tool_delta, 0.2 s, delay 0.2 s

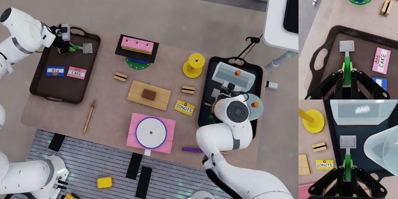R 313 975 177, 9 98 20, 93 -1 -38, 19. L -419 1015 515, 40 91 5, 12 0 -99, 18. Camera 1048, 0 98 22, 100 0 0

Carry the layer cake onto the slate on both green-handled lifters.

R494502524500500500481 L500500500500500500482
